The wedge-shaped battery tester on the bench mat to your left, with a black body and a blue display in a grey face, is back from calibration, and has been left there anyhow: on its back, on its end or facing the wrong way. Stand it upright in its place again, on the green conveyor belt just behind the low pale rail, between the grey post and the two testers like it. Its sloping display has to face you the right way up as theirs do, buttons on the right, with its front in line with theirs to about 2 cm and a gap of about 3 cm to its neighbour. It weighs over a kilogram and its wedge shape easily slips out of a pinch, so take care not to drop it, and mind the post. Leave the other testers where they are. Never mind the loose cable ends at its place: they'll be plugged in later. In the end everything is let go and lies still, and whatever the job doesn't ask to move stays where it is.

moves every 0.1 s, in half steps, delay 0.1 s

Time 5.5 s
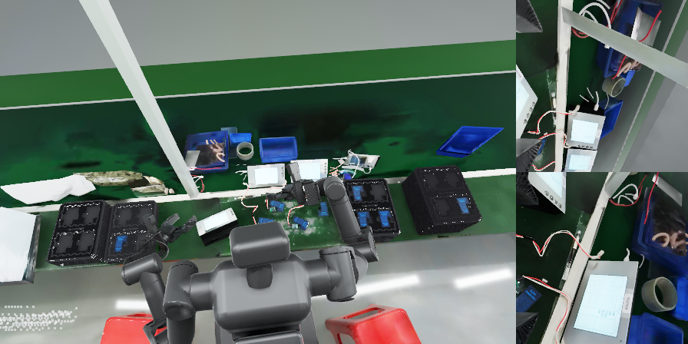C561 R509807392444575536579536549108e584780313 L417807368549539577582450473108e420787247

R451516485490492502500 L510520495483500492500
R430518479485490505500 L510518498480500492500
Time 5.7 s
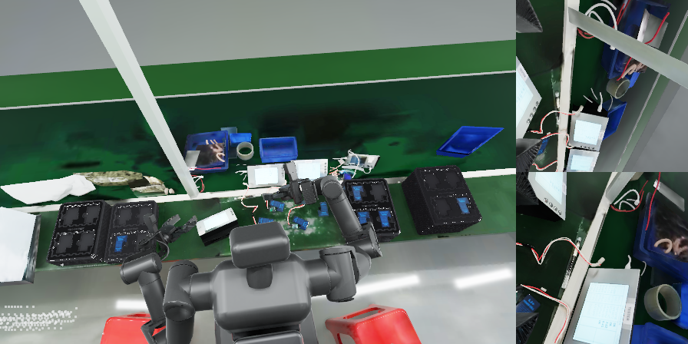C561 R505809391443575532578538549108e585778316 L418809367550542575581447476108e418787247

R454510488490496505500e503486524 L506506503490500496500e475496512
R454510491490496505500e505482524 L504506501489500498500e472494513
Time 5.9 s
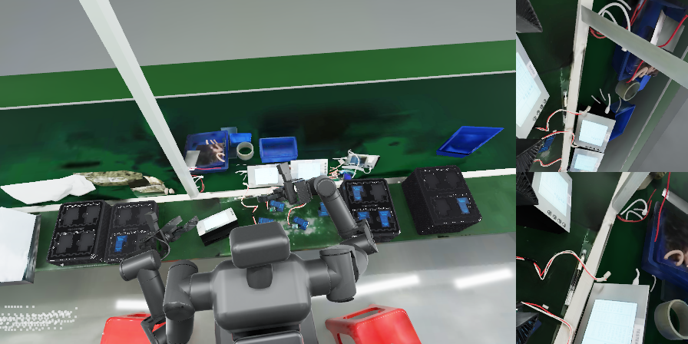C561 R498810389440575527576543550108e584778318 L419810367551545573580444479108e417788250

R450520484489492503500 L505522494480500495500
R430520479486490506500 L507518498478500494500
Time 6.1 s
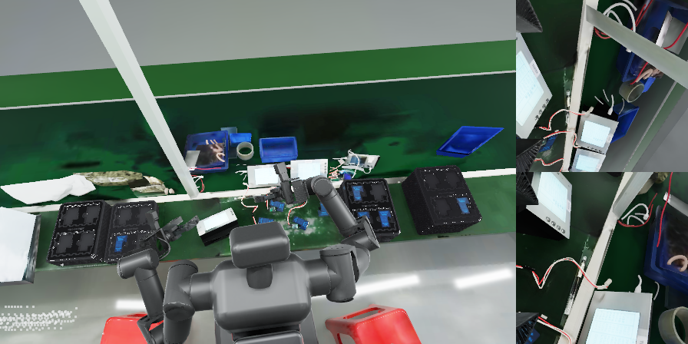C561 R494812388439575523574545549108e584776320 L420812366552549570579441482108e414788252

R456512489492494503500 L503508503489500498500
R456510489490494505500e487490523 L504506504489500498500e481500524
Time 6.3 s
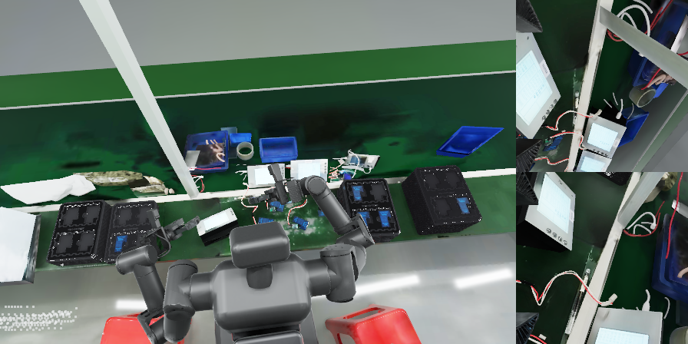C561 R488814386437575518572549549108e580777323 L421814366553553567578439486108e413788255

R443516486487492505500e482488529 L510518498481500497500e460488520
R431520481486490506500 L506520497478500494500
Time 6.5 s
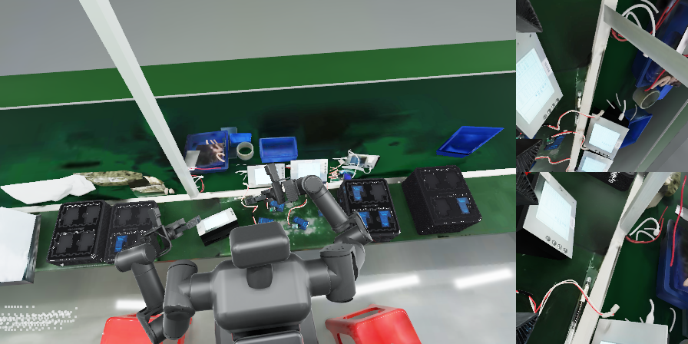C561 R483815385435575514570552549108e578776325 L422815366553555564577438490108e411788258

R454510488492494503500 L500514497487500496500
R457512488492496503500 L501514499487500496500e464484510
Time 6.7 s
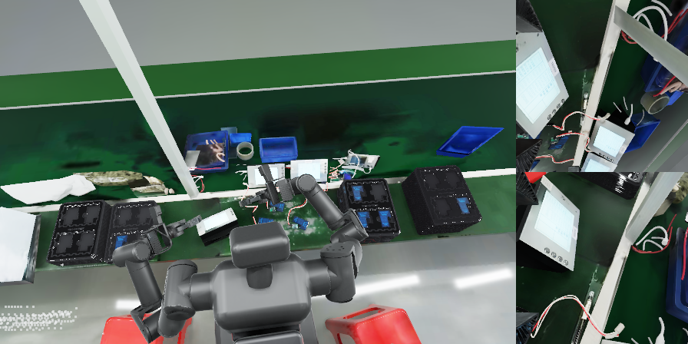C561 R477817383433574509568555549108e575776327 L423817366554559560576436494108e407787259

R446516486487494505500 L508516497481500497500e455480516
R432518479486490506500e460492529 L504522496479500497500
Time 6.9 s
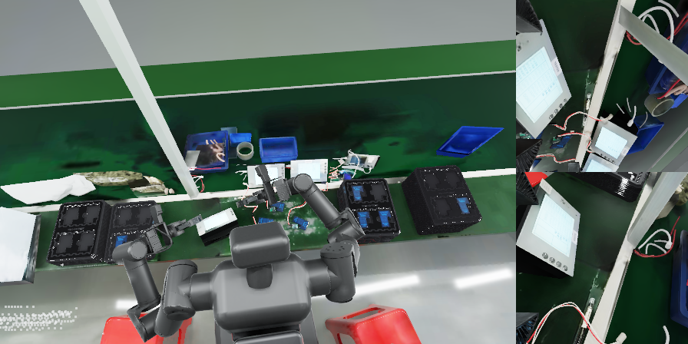C561 R473818381432573505566558547108e572776329 L424818365555561557576435497108e404785260

R456510489492494503500e478488524 L504514498487502496500
R467510494494496503500 L506510500490502496500e466480504
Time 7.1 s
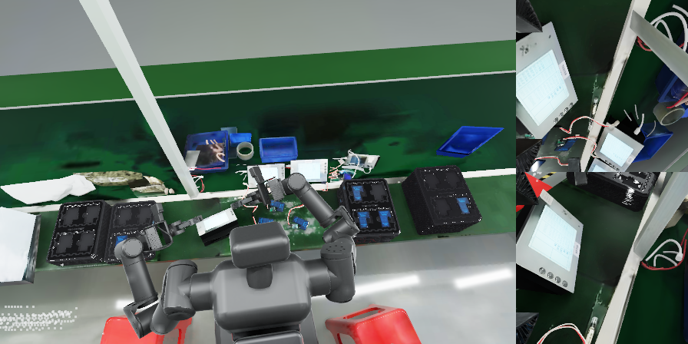C561 R466820379431572500563561547108e568775331 L424820365556564553575434501108e401784262

R466510493493496505500 L506510500489500498500e456472498
R464510492492496503500 L503516494487500499500
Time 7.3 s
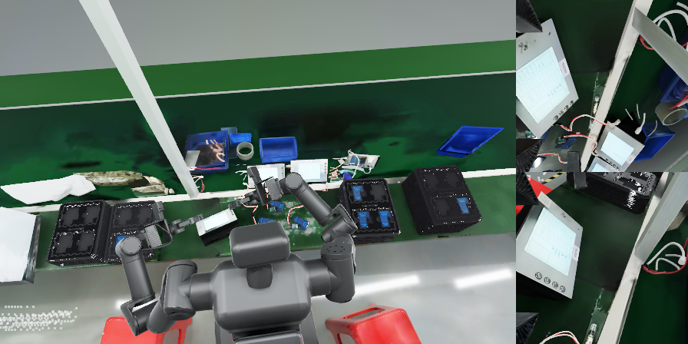C561 R463821379430571497562563546108e566775333 L425820365557565551574433503108e398782263

R471506493493496502500 L505514494489500498500
R477506495e492486517 L503508497493500499500e466474496
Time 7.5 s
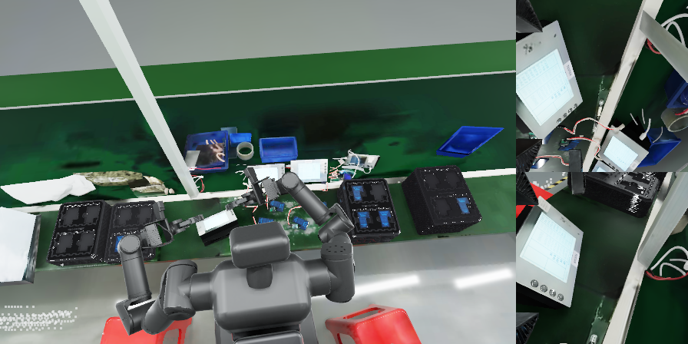C561 R460822378429570494561565545108e564774334 L425822365557566548573432506108e395780263

R481504497499498501500e499486516 L500506500496500499500e460466491
R489504498497498500500 L501510493
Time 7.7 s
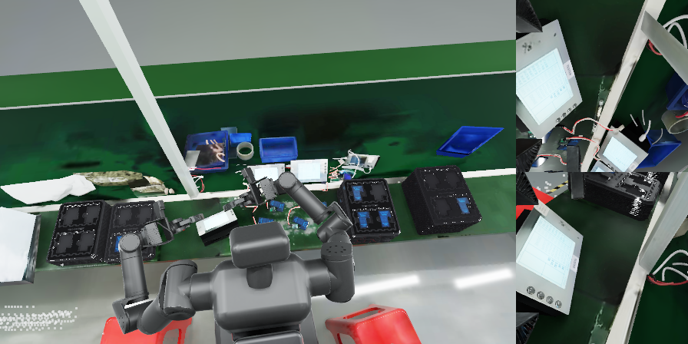C561 R457823377428569493560566545108e563774335 L425822365557567548573432508108e392778263

R490504499 L505508494494502497500
R489502498499498501500 L503506497e469472499
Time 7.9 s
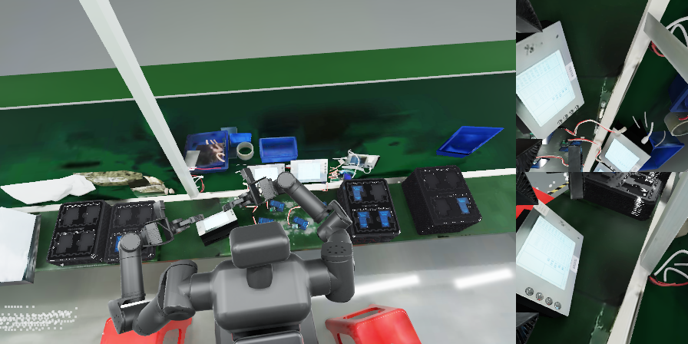C561 R457823377429570492560567544108e563773336 L426823365558567546573432508108e389776262

R487502496497496503500 L500504500494500500500e464466497
R489502498 L501508493493500502500
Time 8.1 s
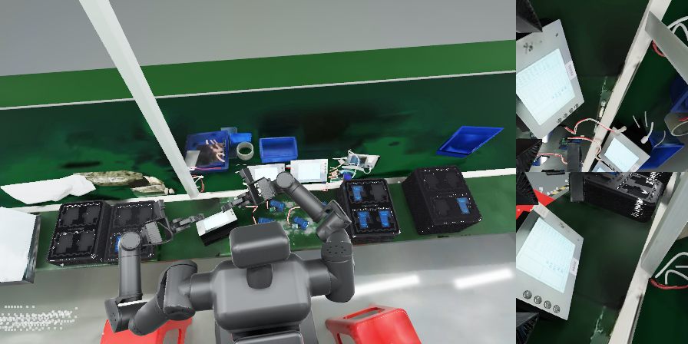C561 R455824376428569491559568544108e562773336 L426823365558567546572431509108e387774263

R492500500 L503506494
R496500499e503490508
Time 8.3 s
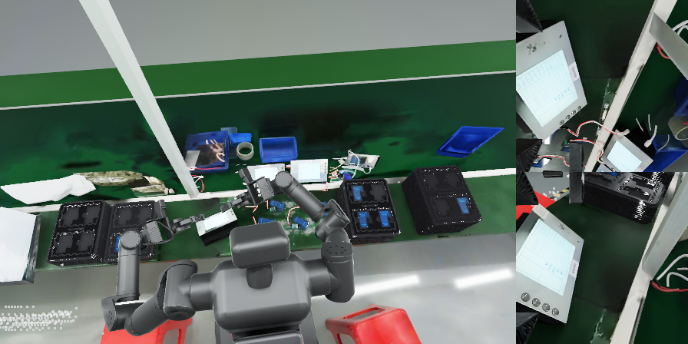C561 R454824376428569490558568544108e561772337 L426823364558568544572432511108e385772263

Re506490508 Le489488498
Le489488498
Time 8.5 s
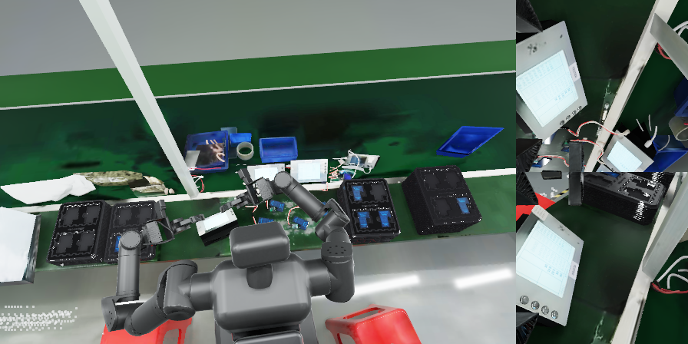C561 R454824376428568490558568544108e561772337 L426824364558568544572432511108e385772263

hold
hold
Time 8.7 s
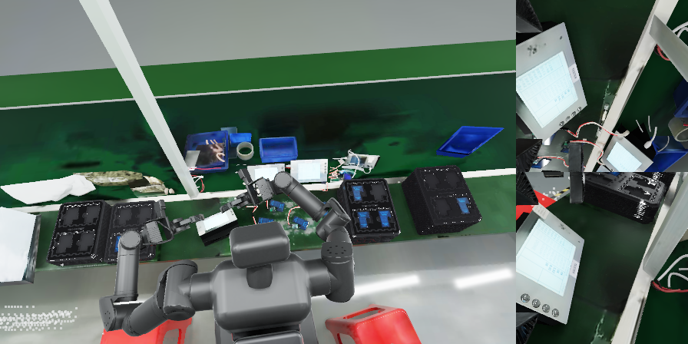C561 R454824376428569490558568544108e561771338 L426824364558569544573432511108e384771262

hold
hold
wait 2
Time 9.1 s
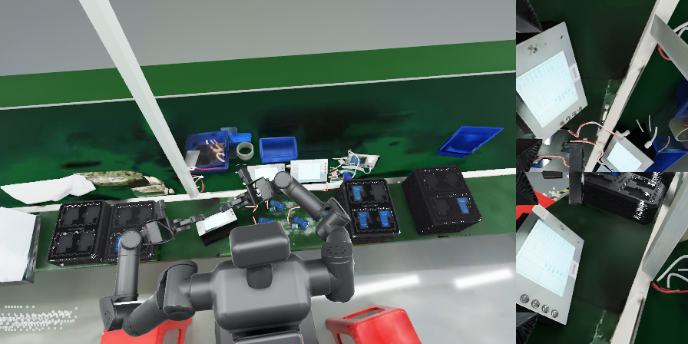C561 R454824376428569490558568544108e561771338 L426824364558569544572432511108e384771262

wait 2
R500510500 L501510501
R497520500 L503520500
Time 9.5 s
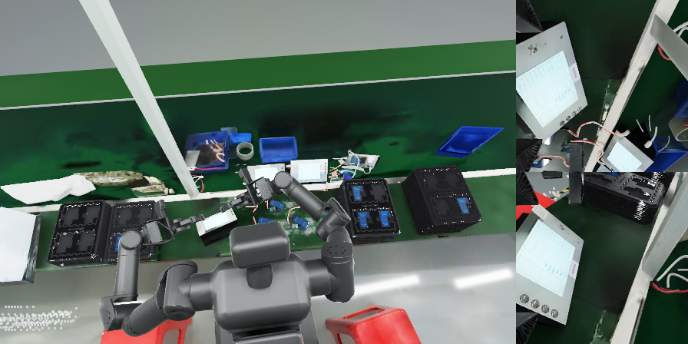C561 R454824376428568490558568545108e561771338 L426824364558569544572432511108e384771262

R496542499 L507538501
R491552492 L510546504e506508503
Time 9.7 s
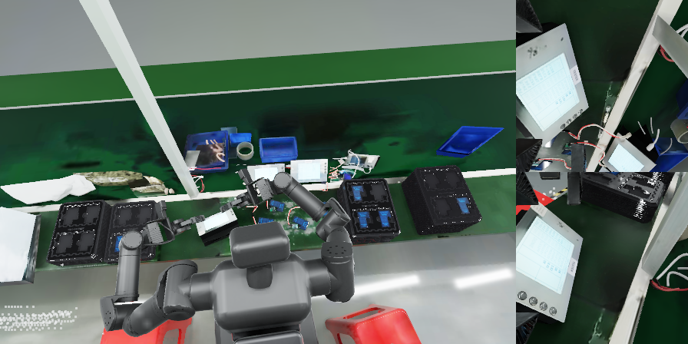C561 R454826377428568490558568545108e561772337 L426827364558569544573432511108e385771262

R495540490 L510532504e500500503
R494534492 L506528503
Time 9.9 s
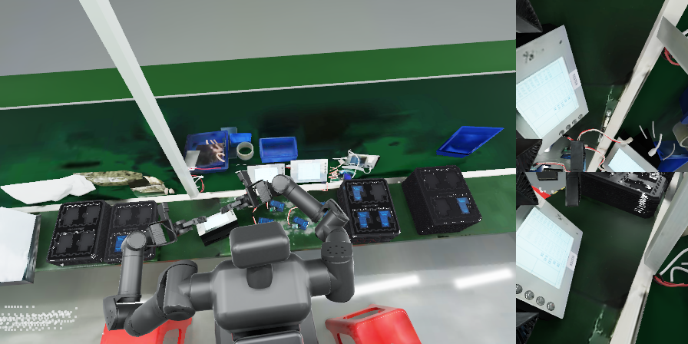C561 R453831376428568490558568545108e560772337 L428831365558568544572432511108e385772262

R491532495 L506530503
R491532492 L507528504
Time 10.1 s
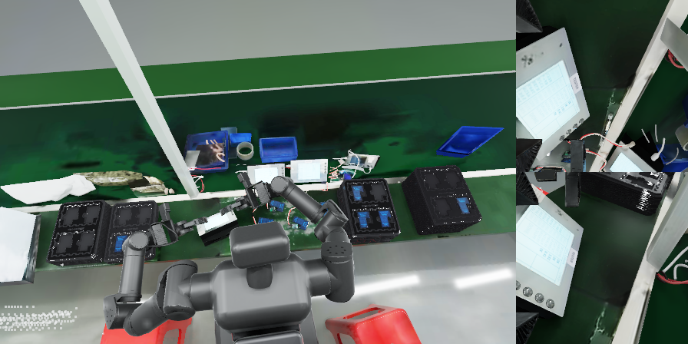C561 R452834376428568490558568545108e560773337 L428833365558569544573432511108e386772263

R494526492 L507522504
R497516494e503494506 L502512504
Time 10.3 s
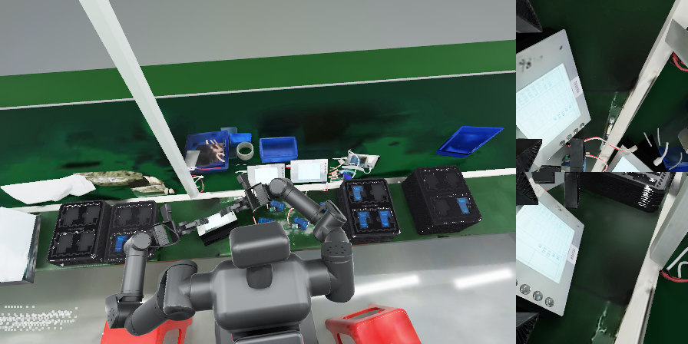C561 R452836376428568490558568545108e559773336 L429836365558569544572432511108e386773263

R497516494e503494506 L503508503
R500516500 L502510504
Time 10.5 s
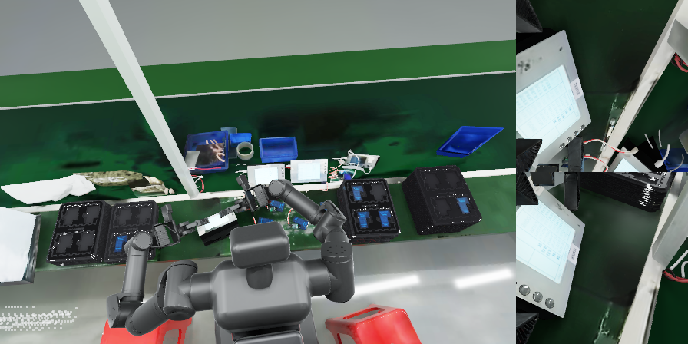C561 R451837375427568490558569544108e559773337 L429837365558569544572432511108e387774263

R500516500 L504512504
R497512497 L504512504
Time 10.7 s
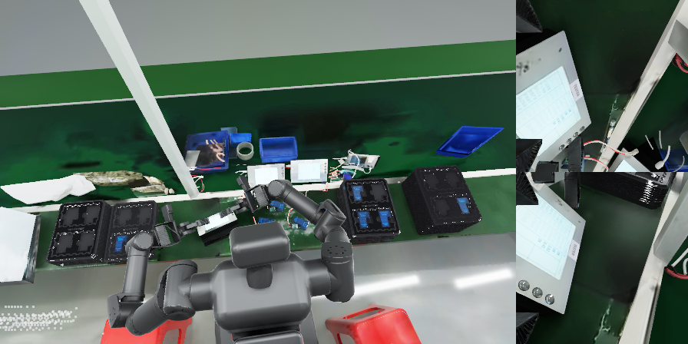C561 R451839375428568490558568544108e559772337 L429838365558569544572432511108e387774263

R497512497 L504510504
R497512497 L502510504
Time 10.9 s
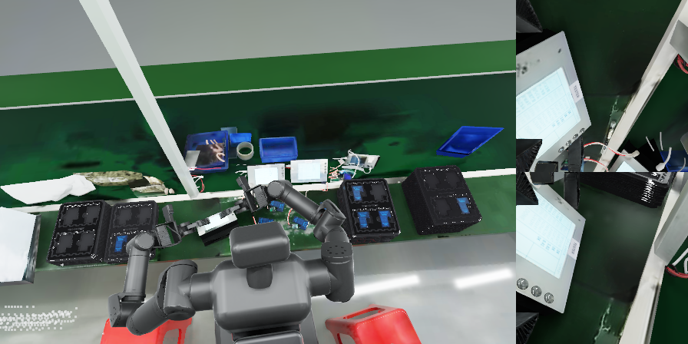C561 R451840375428568490558568545108e558773337 L430839365558569544572432511108e387774263

R497512497 L502508504
R497508497 L500504503
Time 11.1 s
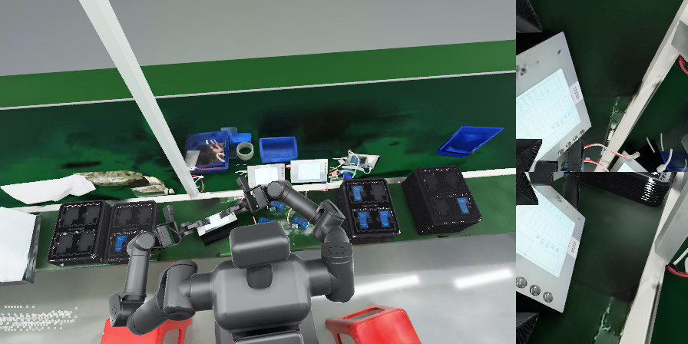C561 R451841375428568490558568545108e558773337 L430840365558569544572432511108e388775264

R498504496
hold
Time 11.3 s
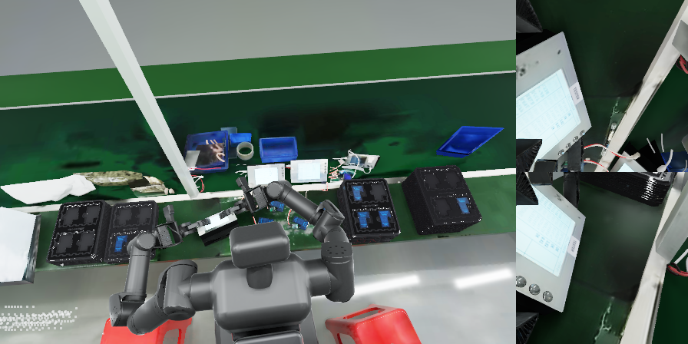C561 R450841375428568490558568545108e558773337 L430841365558569544572432511108e388775264

hold
hold
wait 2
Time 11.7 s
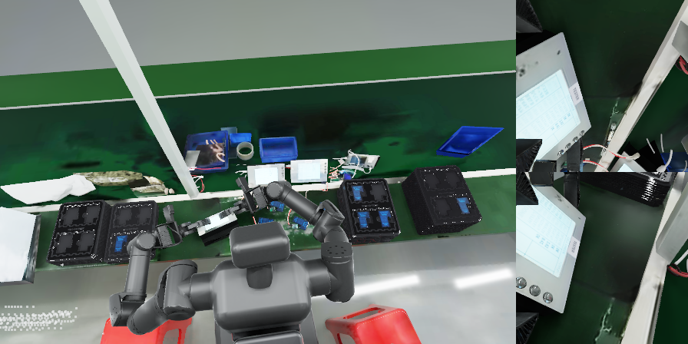C561 R450841374428568490558568545108e558773337 L430841365558569544572432511108e388775264

hold
hold
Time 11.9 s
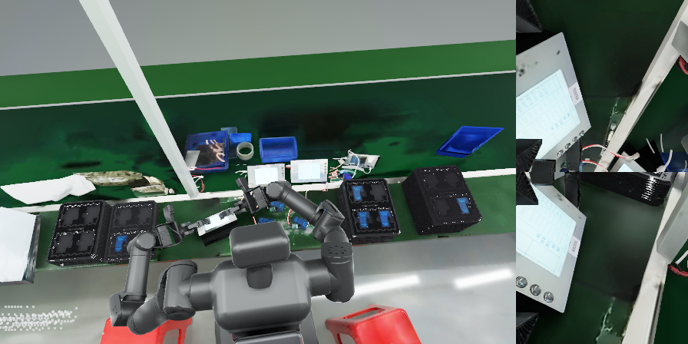C561 R450842374428568490558568544108e558773337 L430841365558569544572432511108e388775264

hold
R500500500500500500494 L500500500500502500494
R500498500500500500494 L500500500500502500494
R499498501500500500484 L501500499500500500484
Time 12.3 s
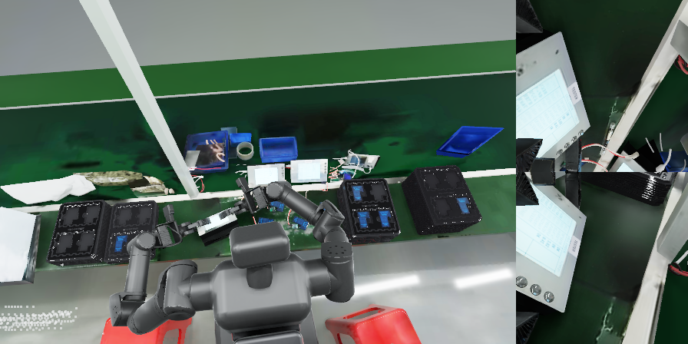C561 R450842374428569490558568544106e558773337 L430840366558568544572432511106e388775264

R500498500500500500487 L500498497500500500486
R500496500500500500481 L500496497500500500481
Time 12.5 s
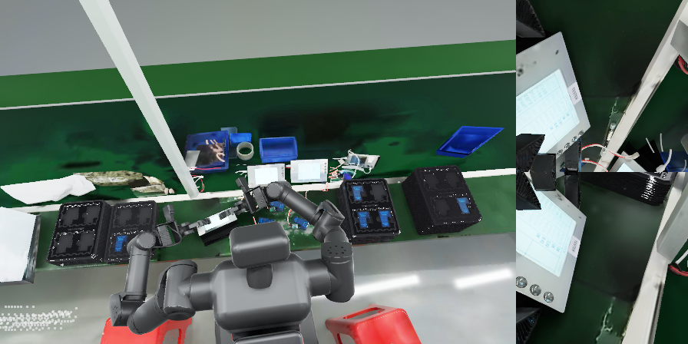C561 R450842374428569490558568544098e558773337 L430841366558569544572432511098e388775264

R500494500500500500486 L503496500500502500486
R497488497499500501489 L508488500501502499489
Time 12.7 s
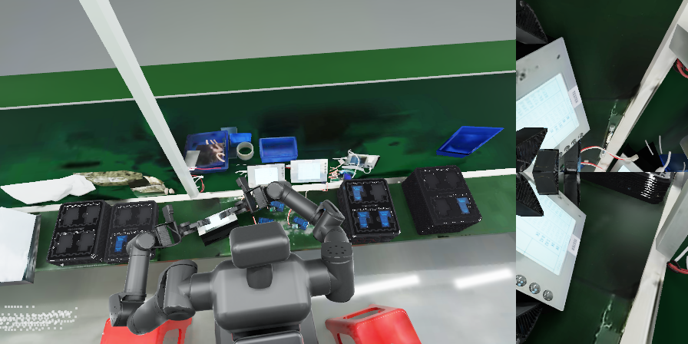C561 R451842375429569491559567544089e558773337 L429841366557569544573433511089e388775264

R493482493500498503493e509492508 L511482499503502497493
R488474492500498506495e512490508 L514476499504502496495
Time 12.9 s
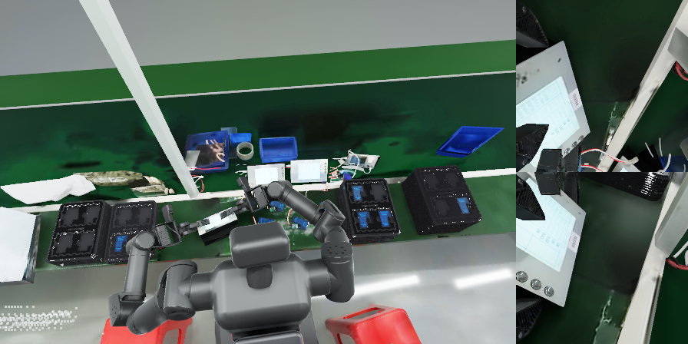C561 R452842376429570491560567544084e559772337 L428841365556570544574434511084e387774264

R487470494 L514470502
R484466496 L513468506506502497500
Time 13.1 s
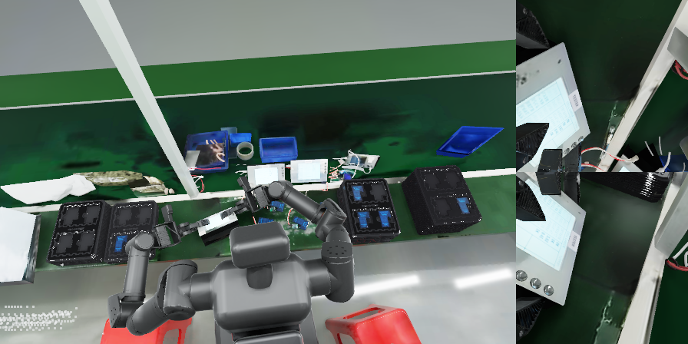C561 R452841375429570491560567544083e560772338 L428840365556570544574434511083e387774263

R483464498502498504500 L513466509506502497500
R482462502503498506507 L512464514506502497500
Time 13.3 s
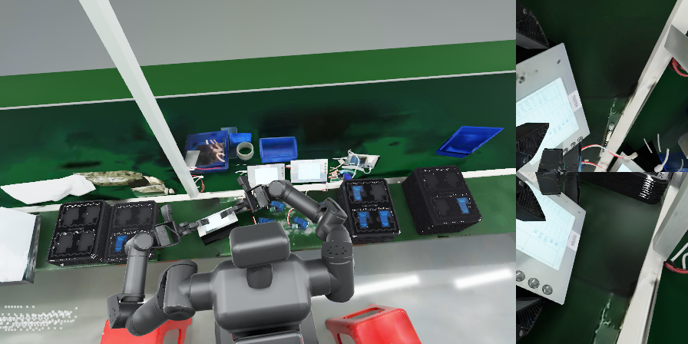C561 R452839376429570491560566545082e560771338 L428838365556570545574434511083e387774263

R480460507505498507500 L511462515506502497500
R479458508503498508500 L508460521508502497500
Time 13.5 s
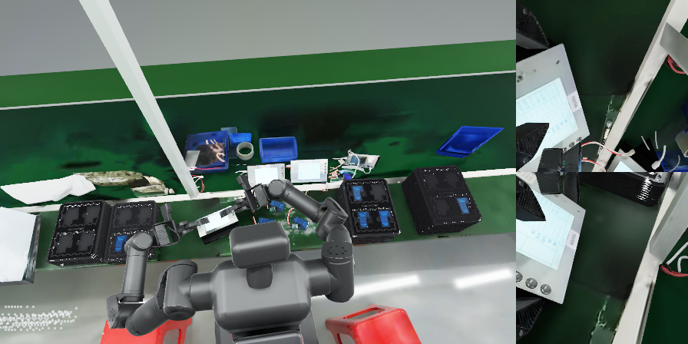C561 R452837377429570492560566546082e561771338 L427836366555570545575434510083e387773263

R478458510502498507500 L507460522508502497500
R478458510503498506500 L508460521508502497500
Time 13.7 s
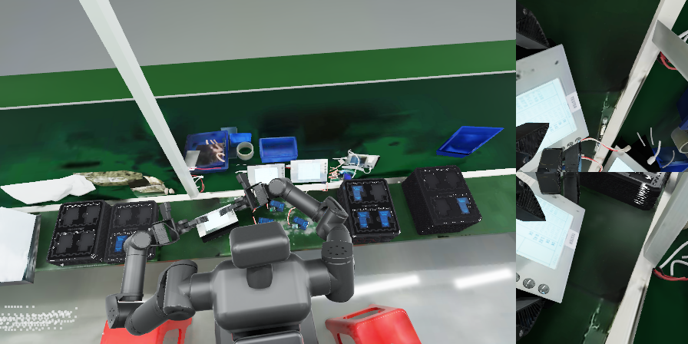C561 R451835378428569493559566547082e561770339 L427833367555570546575435509083e386773263

R478456510505498507500 L508458521507502498500
R480456501505498507500 L510460512507502498500
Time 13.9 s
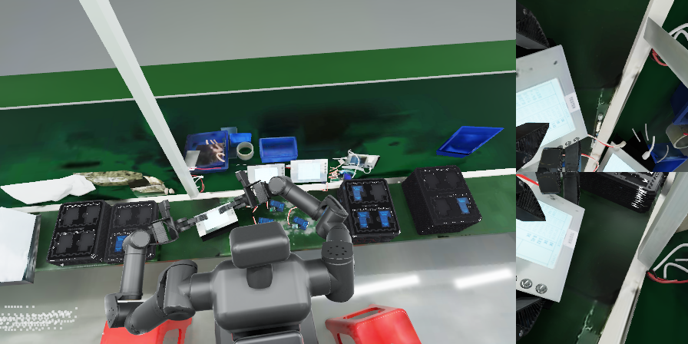C561 R451832380428569494559565547082e561770339 L426831369555569547575435508083e386773264

R484456494505498507500 L513458506510502498500
R489462482503498508500 L521466492508502497500
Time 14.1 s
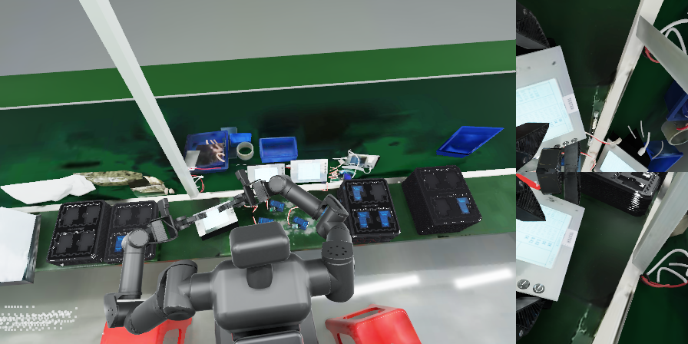C561 R450829380428569496559564549082e561769340 L426828370554569549576436507083e385772264

R493470472503498508500 L523472483507502495500
R497478465502498507500e529506486 L527478476506502497500
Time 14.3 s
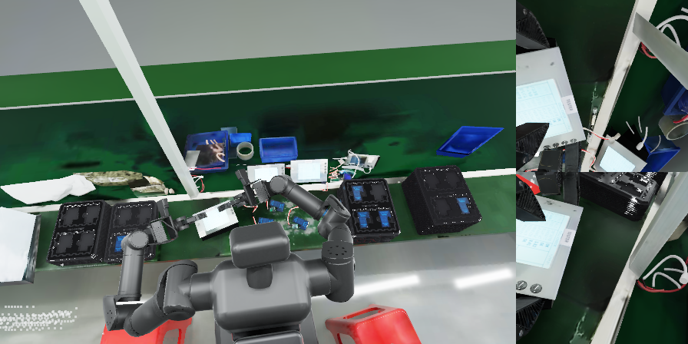C561 R451827380427568497558564550082e563770339 L426826369553568550577436506083e385772261

R498480460502498507500e529506486 L527480473506504497500
R500486459503496506500 L528484472506504497500
